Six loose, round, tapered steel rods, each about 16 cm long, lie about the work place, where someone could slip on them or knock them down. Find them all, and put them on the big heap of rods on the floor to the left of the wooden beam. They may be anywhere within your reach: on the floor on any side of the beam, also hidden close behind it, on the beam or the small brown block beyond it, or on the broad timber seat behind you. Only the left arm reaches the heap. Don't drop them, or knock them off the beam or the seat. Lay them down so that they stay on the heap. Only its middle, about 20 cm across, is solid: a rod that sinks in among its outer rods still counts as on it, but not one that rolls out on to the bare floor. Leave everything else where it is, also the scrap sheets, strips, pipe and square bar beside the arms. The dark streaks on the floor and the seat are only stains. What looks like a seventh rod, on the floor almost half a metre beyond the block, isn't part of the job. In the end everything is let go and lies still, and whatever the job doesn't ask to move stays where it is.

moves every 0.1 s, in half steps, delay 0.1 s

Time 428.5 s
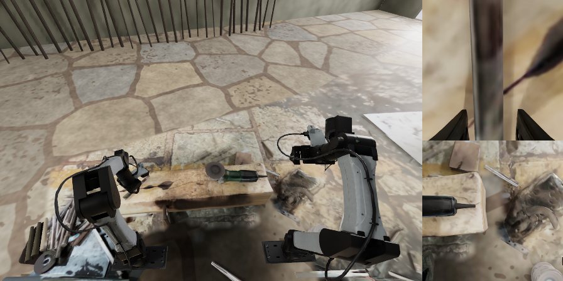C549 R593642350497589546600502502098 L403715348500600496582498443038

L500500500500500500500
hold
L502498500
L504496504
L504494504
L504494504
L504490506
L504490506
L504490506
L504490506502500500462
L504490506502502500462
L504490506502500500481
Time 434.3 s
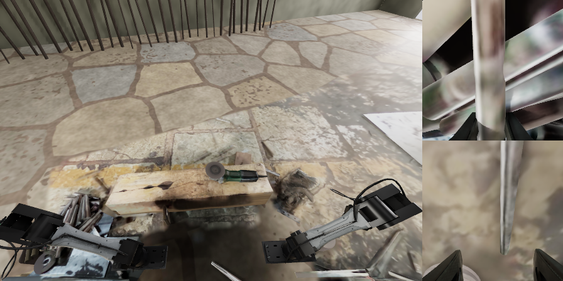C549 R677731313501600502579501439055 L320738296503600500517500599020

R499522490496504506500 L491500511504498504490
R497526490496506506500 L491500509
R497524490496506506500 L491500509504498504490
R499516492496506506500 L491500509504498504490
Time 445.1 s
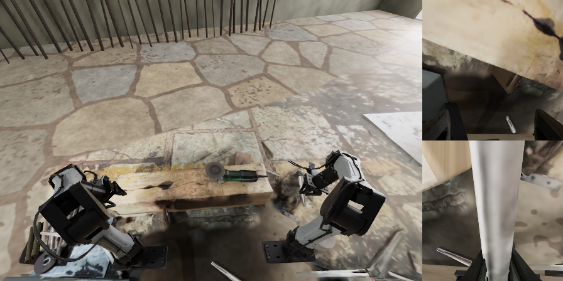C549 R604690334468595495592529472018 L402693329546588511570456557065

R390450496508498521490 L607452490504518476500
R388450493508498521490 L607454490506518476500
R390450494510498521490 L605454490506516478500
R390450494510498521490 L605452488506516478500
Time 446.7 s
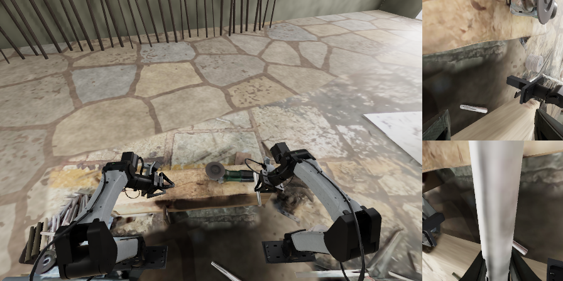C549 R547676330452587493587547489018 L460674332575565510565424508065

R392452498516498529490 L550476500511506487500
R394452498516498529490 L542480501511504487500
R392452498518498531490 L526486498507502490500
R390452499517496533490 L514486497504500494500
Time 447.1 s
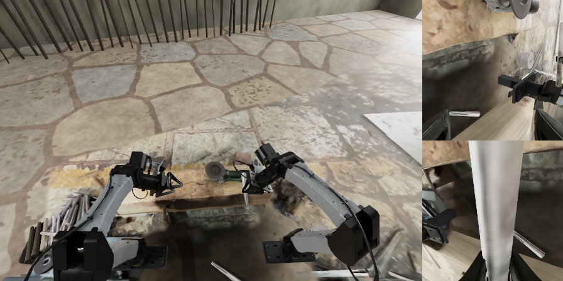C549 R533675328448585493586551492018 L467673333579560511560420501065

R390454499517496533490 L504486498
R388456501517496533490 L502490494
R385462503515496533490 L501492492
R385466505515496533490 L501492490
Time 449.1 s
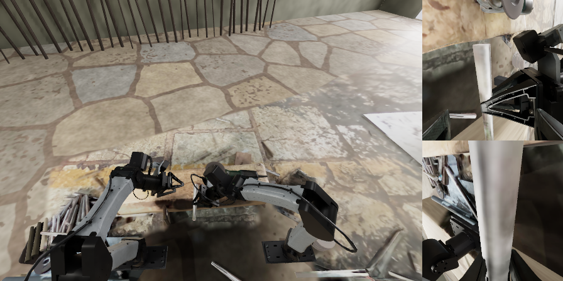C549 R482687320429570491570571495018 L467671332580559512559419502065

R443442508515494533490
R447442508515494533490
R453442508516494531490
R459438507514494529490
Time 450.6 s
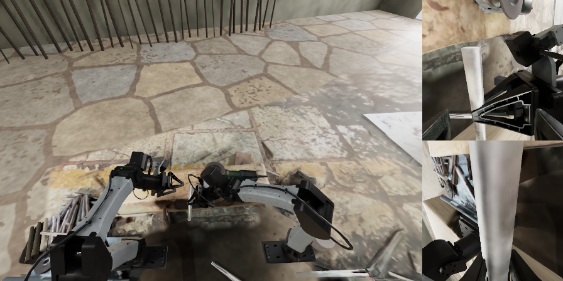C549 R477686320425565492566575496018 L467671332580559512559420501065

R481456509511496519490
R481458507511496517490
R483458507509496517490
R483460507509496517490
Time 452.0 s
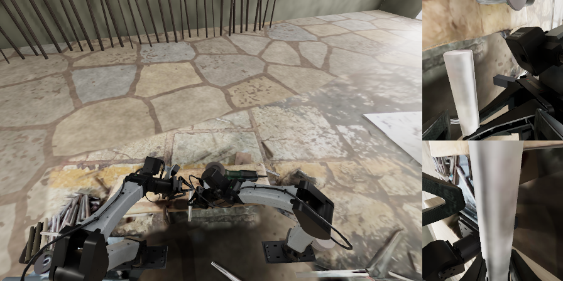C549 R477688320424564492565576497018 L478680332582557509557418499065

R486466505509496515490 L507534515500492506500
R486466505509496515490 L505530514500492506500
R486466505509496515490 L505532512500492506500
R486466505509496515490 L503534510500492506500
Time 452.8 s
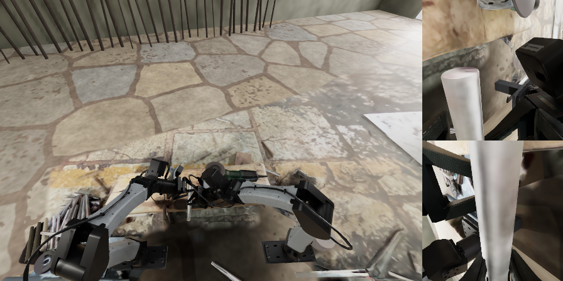C549 R476686320422562492562578498018 L481683334581557511558418499065

R496478504506498506490 L496522502498496506500
R496480504506500506490 L496522500498496504500
R496480504506500506490 L494520500498496504500
R498480504504500506490 L494520500498496504500
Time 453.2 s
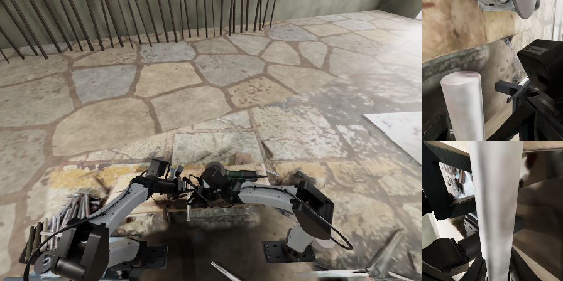C549 R476686320421561492562579499018 L481684334581557511558418499065

R498480504504500506490 L494520500498496504500
R498480504504500506490 L494520500498496504500
R498480504504500506490 L494520500498496504500
R498480504504500506490 L494520500498496504500
R498480504504500506490 L494520500498496504500
R498482504504500504490 L494518500498496504500
R498488504 L496512500
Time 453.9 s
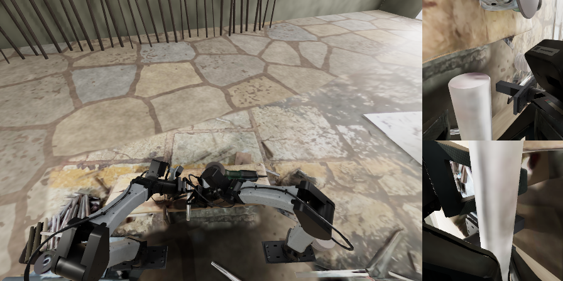C549 R476684320420560492560580500018 L481685334581558511558419500065

R498494504 L496508502
R500494504 L496508502
R500494504 L496508502
R498494504 L496508502
R500494504 L496508502
R500494504 L496508502
R500494504 L498506502
R500494504 L498504502
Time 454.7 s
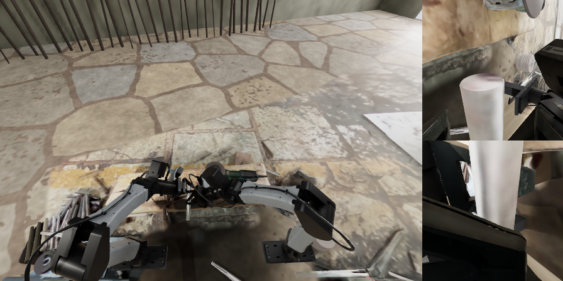C549 R476684320420560492560580500018 L480686334580558511559419501065

R500494504
R500496504
R500496504
R500496504 L500498502502498502460
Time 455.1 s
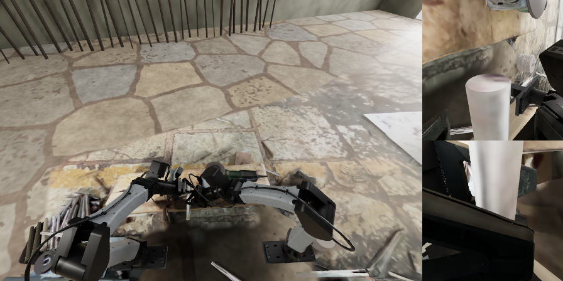C549 R476684320420560493560580500018 L480686334580559511559419501065

R500498504 L500500502500498502460
R500498504 L500498502500500500460
R500498504 L500498500502500500473
R500498504 L500498500502500500479
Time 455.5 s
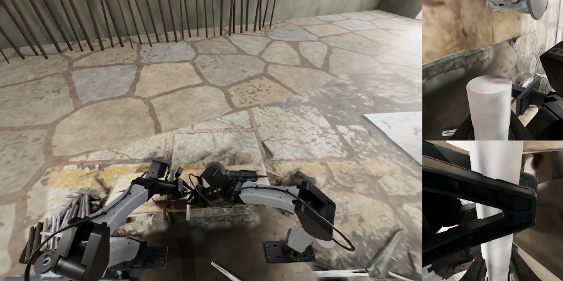C549 R476684320420560493560580500018 L480686334580559512559420501021

R500498504 L500498500502500500479
R500498502 L500498500502500500479
R498496502
hold
R500498502
R500496502
R500496502
R498496502
R498496502
R498496502
R500496504500500500530
R500496504500502500530
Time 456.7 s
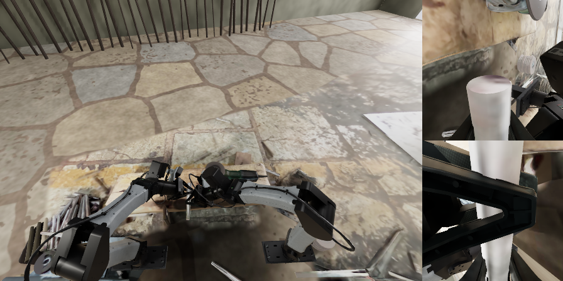C549 R476684320420559493560580501022 L480686334580559512560420501021

R500498502500500500525
R504516496496500494500 L506488500
R504520498496502494500 L504488500
R504520498496502494500 L504488500
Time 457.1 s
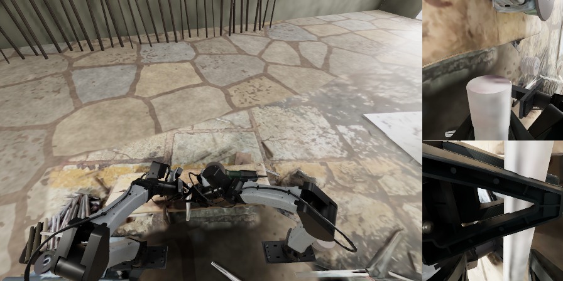C549 R475681320418557494557582503047 L479688334578561513561421502021

R506520498494502494500 L504488500
R522508502494502494500 L506488500
R538496503496502494500 L504488500
R560486507499498488500 L490476499498502496490
R579482514503496482500 L476462498496500498490
R594506523502494470500 L450458496488494503490
R598532526497494462500 L430454501483490507490
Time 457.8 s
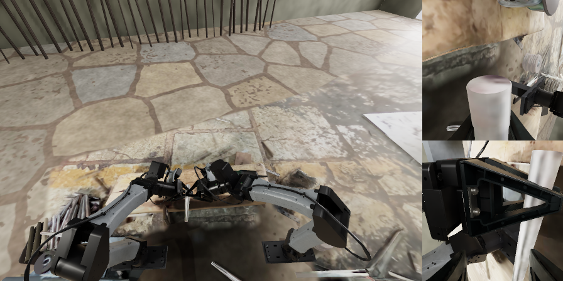C549 R482669325415553498553584511048 L476687333577563511563423505021

R600552524493492457500 L418466496479488508490
R605558520491490457500 L415482485475488510490
R603556518491488457500 L413498477471490512490
R603550518491486461500 L414506475469490514490
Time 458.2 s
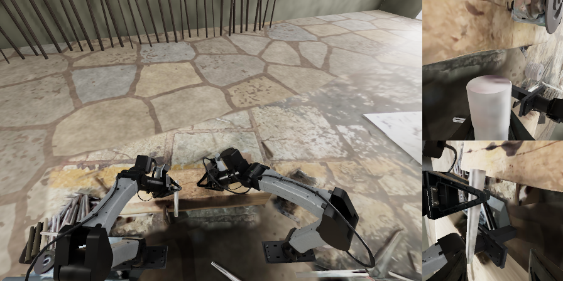C549 R494668334421561501561578517048 L462683334572569513566427517021

R601548518491486463507 L412506477471490512490
R599554516489486463507 L412504477473488512490
R597562514485486463500 L412502475473488512490
R595566513483486463500 L414502473473488510490
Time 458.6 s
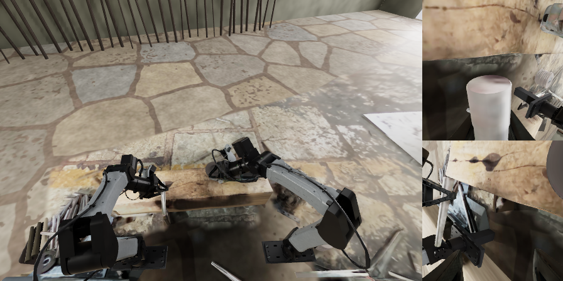C549 R506664344426567506566570527054 L447685334564576513570435530021

R595574513481486464500 L416502471473488510490
R595576513479486464500 L416502469471488508490
R593574511477486466500 L416504467471488508490
R589570511476486468500 L416504465471488508490
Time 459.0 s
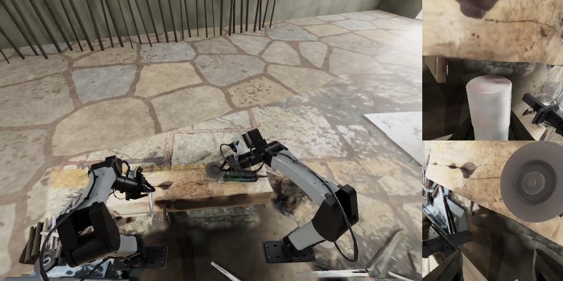C549 R519666353432573508571562533054 L432686333557581512571443542021

R590572509476486470500 L417504463471486508490
R590572509476486470500 L419504462471486508490
R592574509476486470500 L421506460471486506490
R590574509474486470500 L421508460473486506490
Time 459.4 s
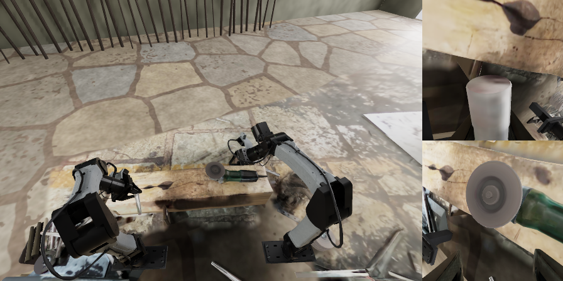C549 R530668362438578509574555540054 L417688332550586511571453552021

R590574507474486472500 L423508458473486506490
R590576507472486472500 L423508458473484506490
R590576503472488474500 L423510458474484504490
R588576503470488474500 L423514458476484504490
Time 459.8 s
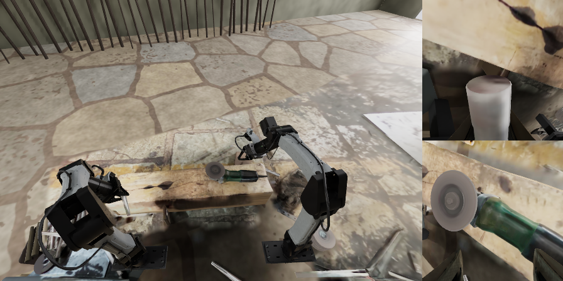C549 R542671372444582511576546546054 L402690329542590510569461561021

R586578499470488476500 L425516458476484504490
R584578499470486476500 L425516458478484504490
R585582497468486477500 L423518462479484506490
R585582495468486477500 L419520464481482509490
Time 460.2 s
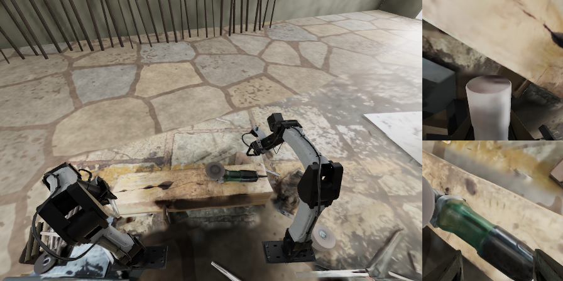C549 R554674381451586513577537552054 L389693326536593507565469570021

R585584493467488479500 L419524464483482509490
R583586488465488481500 L419524464483482509490
R581588488465488481500 L417526463483482509490
R579592486465486483500 L416528465483482509490
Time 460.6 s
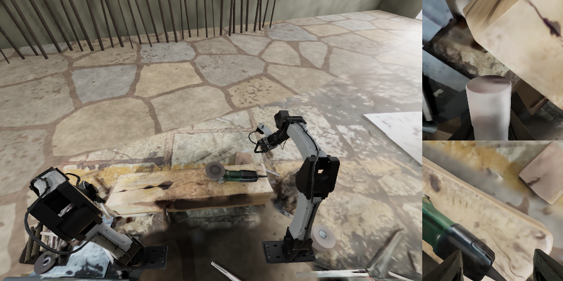C549 R566679389458589514577528557054 L375697323528596507560477577021

R578596482463486483500 L416530465485480509490
R576598478463486485500 L419530464485480509490
R576602476463488485500 L419532462487478509490
R574604472463488485500 L417532463487476511490
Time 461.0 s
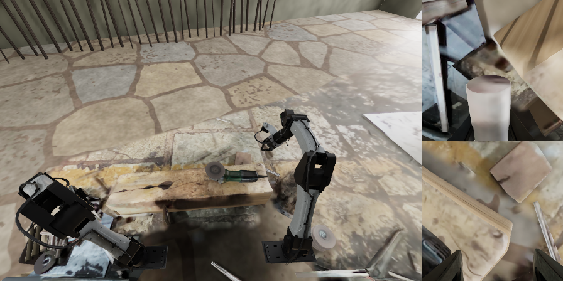C549 R578685397464592516576519562054 L362702320521598506555483582021

R571608469463486485500 L417534463487476511490
R569612469463486487500 L414534465489476511490
R565618467463486487500 L414536465489476511490
R561624465463486487500 L415536463491476511490
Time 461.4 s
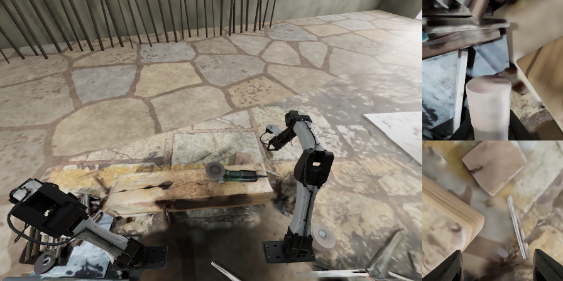C549 R589693403471594516573511567054 L348707317513599506547488587021

R555630462463484487500 L415538463491476511490
R549634466463484487500 L415538463491476511490
R537640465463482485500 L413538463491474513490
R525646462463482485500 L413540463493474513490
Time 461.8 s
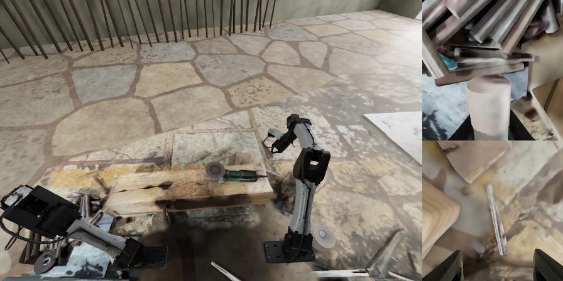C549 R597704407478597514568505573054 L335713314505600506539492592021

R508650454463480485500 L413542463493474513490
R496650452463480485500 L413544463493474513490
R484652447461480485500 L414550465495474514490
R479632438459486491500 L442536471495480510490
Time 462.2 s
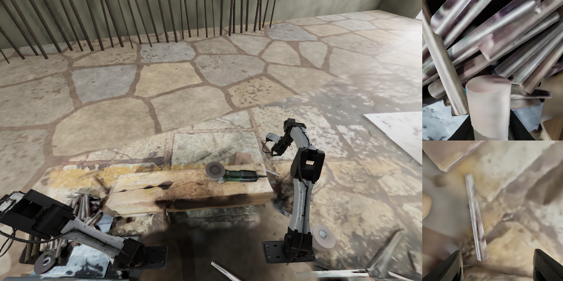C549 R600716411486598514561497579054 L323720311497600507531494595021

R471638430457486491500 L442540469495478510490
R480616422456492495500 L460526475496482506490
R484616421456492495500 L458538477495482508490
R486616419456494495500 L462546475495480510490
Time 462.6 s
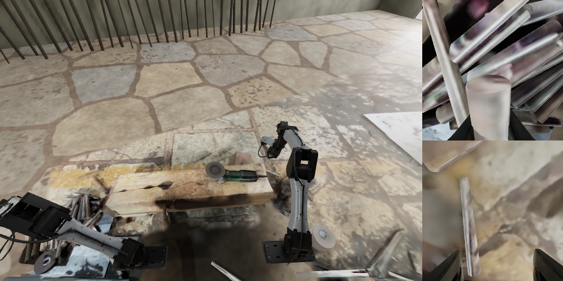C549 R597723412490599512556495583054 L317724310493600507525495597021

R484618417456494495500 L464550475495480508490
R485614413454494494500 L474554478496484506490
R485608411454496496500 L486552479494486502490
R489602411456498497500 L494546479494488502490
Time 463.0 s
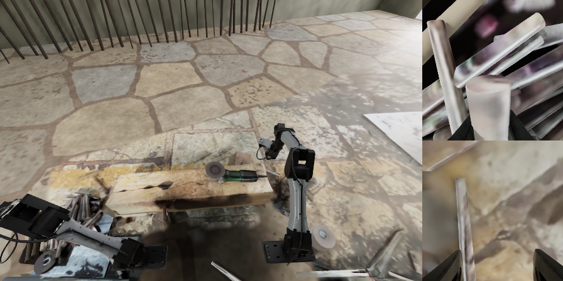C549 R596728413493599512552494585054 L313730310489599507521495598021

R491596411456498499500 L498542480494490500490
R491592409456500499500 L502536480494490498490
R491588409456500499500 L501536482494492498490
R491586409456500501500 L501536482494492498490
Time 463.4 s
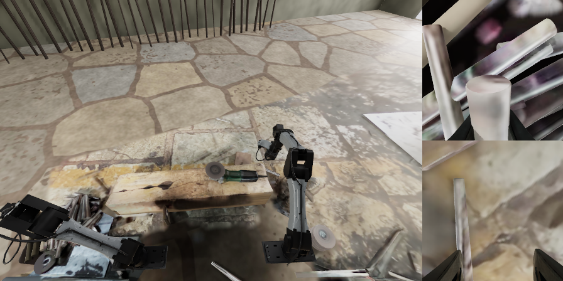C549 R596729413494599512551492586054 L312733310487599507519495598021

R489586407454502500500 L503538482492492497490
R489586405454502500500 L505538482492492495490
R489586405454502500500 L507534483492494495490
R489584407454502500500 L505526482492494495490
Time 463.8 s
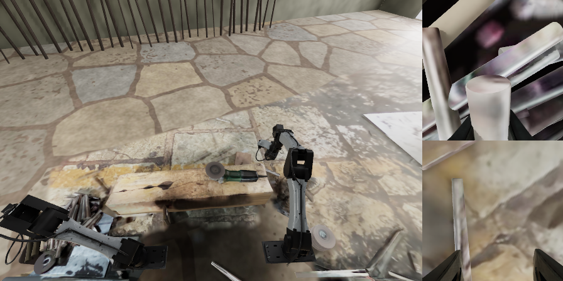C549 R596730413494599512551492586054 L312736310487599507519495598021

R489584407454502500500 L505522482494494496490
R489584407454502500500 L505520482494494496490
R489582409456502501500 L505520482494494496490
R489580411456502501500 L505520482494494496490
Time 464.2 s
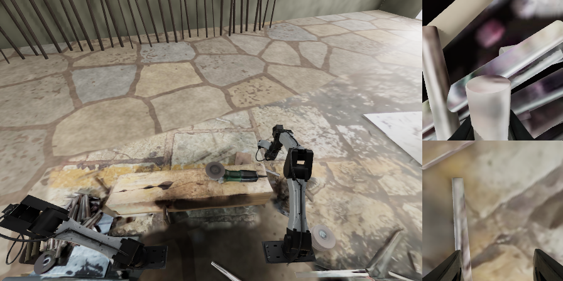C549 R596731413495599511551493586054 L312736310487599507519495598021

R491572413458502501500 L505520482494494496490
R492562417460502501500 L505520482494494496490
R492556419462502501500 L505520484494494496490
R492554421464502503500 L505520484494494496490
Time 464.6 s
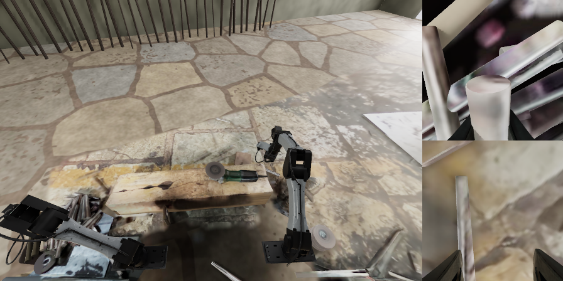C549 R596733412495599509551495586054 L312736310487599507518496598021

R492554421464502503500 L505518484494494498490
R492556421464502503500 L503514486494496498490
R492554421464502503500 L503510486494496498490
R492554421464502503500 L503510486494496498490
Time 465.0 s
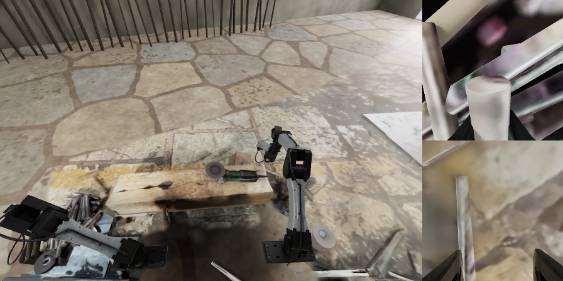C549 R596733412495599509551495586054 L312737309488599506518496598021

R492554421464502503500 L503510486494496498490
R492554421464502501500 L503510486494496498490
R492554421464502501500 L503510486496496498490
R494548427466502501500 L503510486496496498490
R493542435470502502500 L503510488
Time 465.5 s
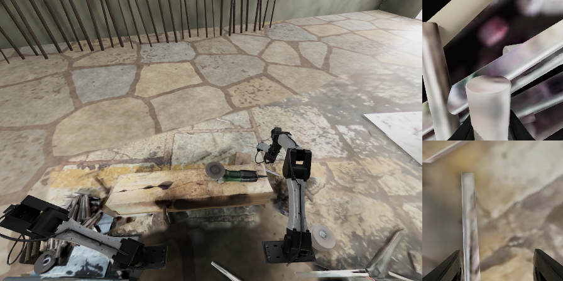C549 R596735410495600506551497586054 L312737309488599506518496598021

R493538437470502502500 L503510488496496498490
R495538439470502502500 L503510488
R495538439470502502500 L503510488
R495536441472502502500 L505510488
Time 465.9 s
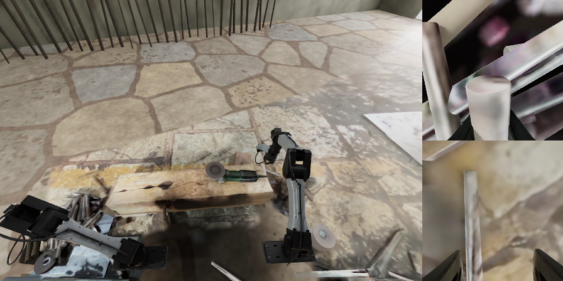C549 R596736409494600504551499586054 L312737309488599506518497598021

R494530445474502502500 L505510490
R494526449476502500500 L503508490
R496526448476502500500 L503514490
R496526448476502502500 L503520492
R494526447476502502500 L503520492
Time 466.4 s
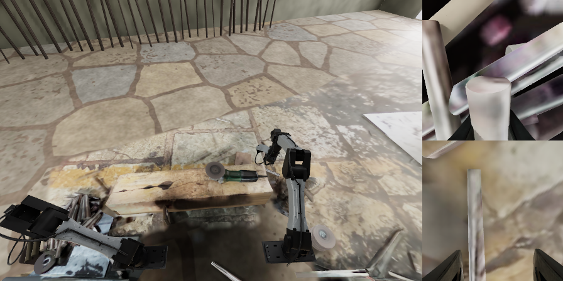C549 R596737408494600504551500586054 L313738309488599505517497598021

R494526447476502502500 L503520492
R494526447476502502500 L500500500500500500490
R494526447476502502500
R494526447476502502500 L500498500
R496526450476502500500 L500496500
R495524456480502500500 L502494500
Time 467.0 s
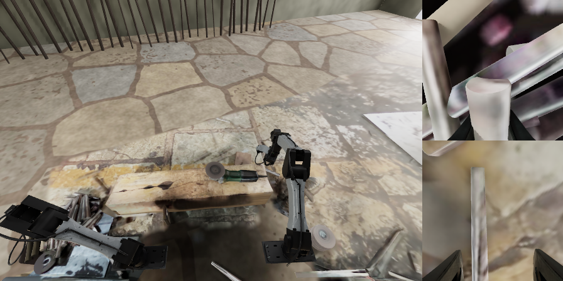C549 R595738406494600500551503586054 L313738309488599505517497598021

R497518466484502501500 L502494500
R498508476488502499500 L502494500
R499504484492502499500 L502494498
R499504486492502499500 L502494498
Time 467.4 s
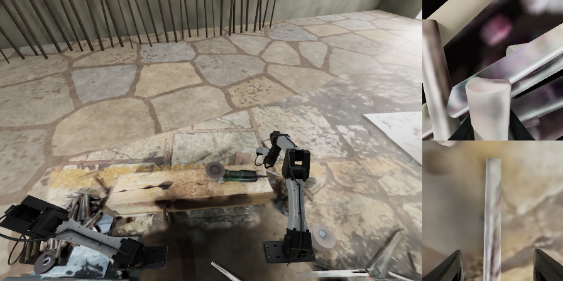C549 R595739404494600496551506586054 L313738309488599505517497598021

R499504486492502499500 L502494500
R499504486492502499500 L502494500
R499504488494502500500 L502494500
R499502490494502500500 L502494498
R499502490 L502494498
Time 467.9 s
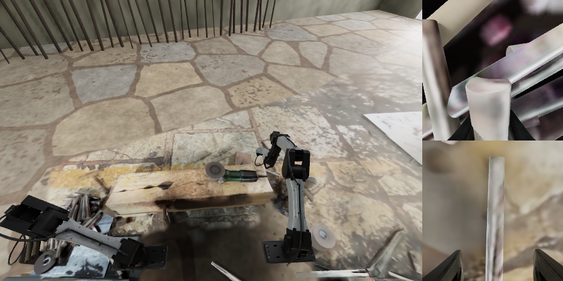C549 R595740403494600495551507586054 L313738309488599505517497598021

R499502490 L502494500
R497506490492504495500 L502494500
R493512489491504491500 L502494500
R491512489489504491500 L502494498
R493514489491504491500 L502494498
R497512490492506493500 L502494500
R503508490494506494500 L502494500
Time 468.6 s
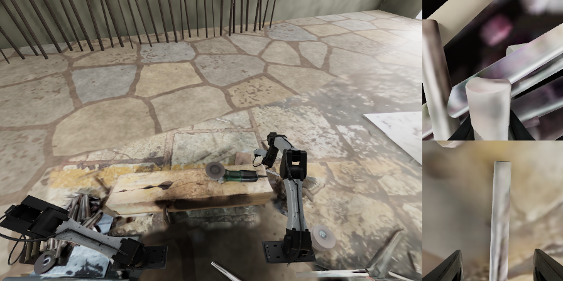C549 R593743403497600493551508586054 L313738309488599505517497598021

R505514490494506494500 L502494500
R503518490494504496500 L502494498
R501522490494504496500 L502494498
R499522492494502496500 L502494500
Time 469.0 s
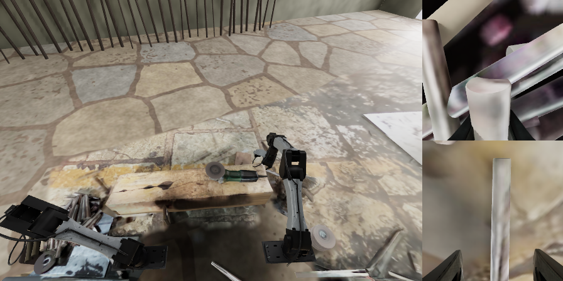C549 R594744402499600492553508585054 L313738309488599505517497598021

R498522494 L502494500
R498518496 L502494500
R500518498 L502494498
R502518500 L502494498
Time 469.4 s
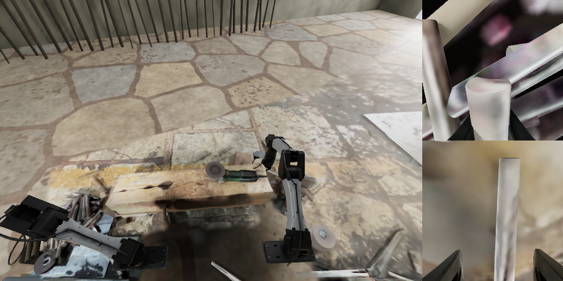C549 R593747401500600490552508585054 L313738309488599505517497598021

R502518498 L502494498
R502520498 L502494500
R502520498 L502494500
R502518498 L502494500
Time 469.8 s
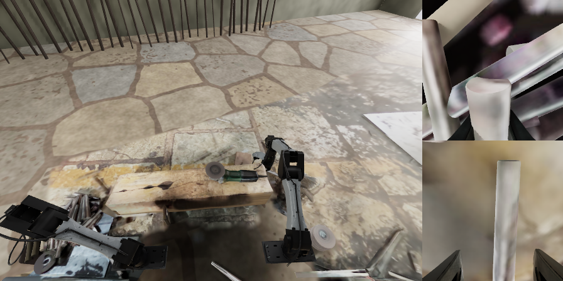C549 R594749401500600490552508585054 L313738309488599505517497598021

R502518498498504498494 L502494498
R502518498498504498494 L502494498
R502518498 L502494500
R502518498500502498491 L502494500
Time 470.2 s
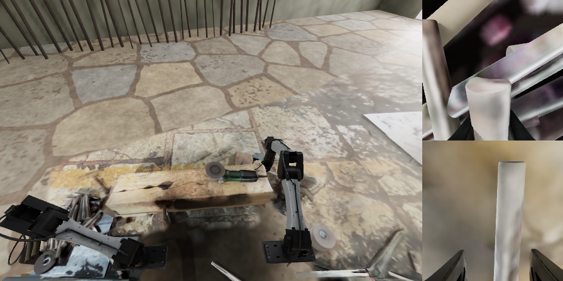C549 R593752401500599490553509584049 L313738309488599505517497598021

R502518498500502498491 L502494500
R500520496498502498495 L502494498
R499524490 L502494498
R499530490 L502494500
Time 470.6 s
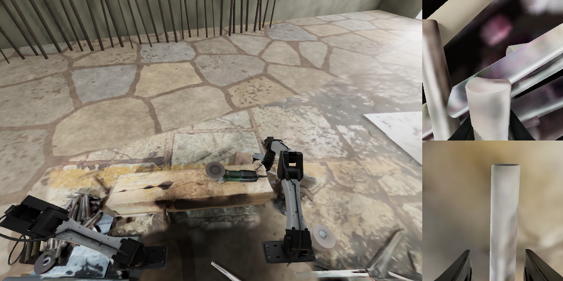C549 R594753402500600491553507585040 L313738309488599505517497598021

R499534488 L502494500
R500500500500500500500 L502494500
L502494500
R500500500 L502494500
R500498500 L500494500
R500496500 L500494500
R500494498 L500494500
R500492498 L500494500
R500492498 L500494500
R500492498500500500460 L500494500500500500514
R500492498500500500460 L500494500500500500508
R498492494498500500482 L498494500500500500507
R498492494498500500483
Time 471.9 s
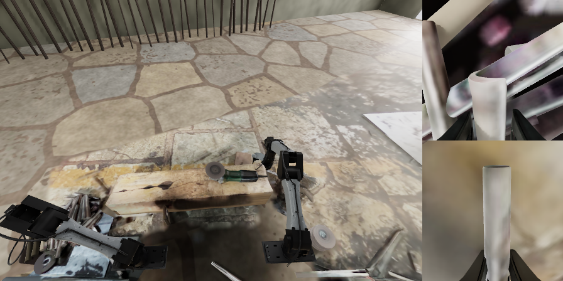C549 R594753403501600492553506585017 L313738309488599505517497598029

R498492494498500500483
R498492494
R498492494
R498472494 L502496500
R498452494 L506494498
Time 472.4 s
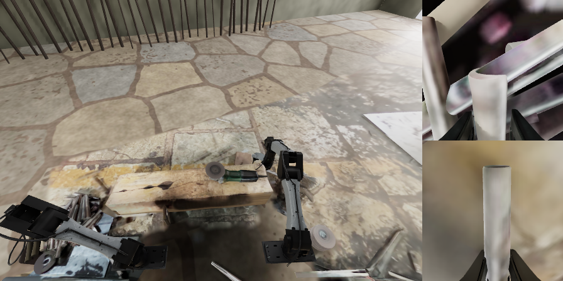C549 R594753402501600492553506585017 L313738309488599505517497598029

R500424500502504506490 L506474498
R504396506505506512490 L508456497
R506370521513508517490 L514434499498504498500
R507348539523510520490 L524422500498510494500
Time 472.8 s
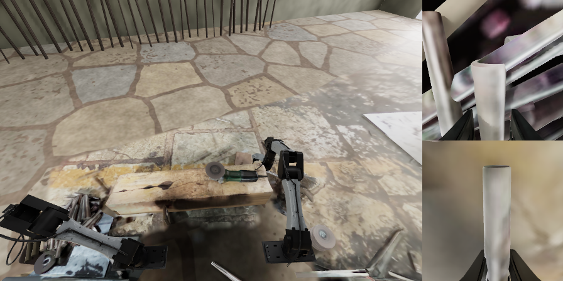C549 R592750400497599490553511584017 L314733309488599505517497598029

R513366539523510514490 L520444500498508494500
R511366539523510514490 L536450505499514490500
R505370535521512516490 L553456510499520486500
R494366532521512520490 L575456516499524482512
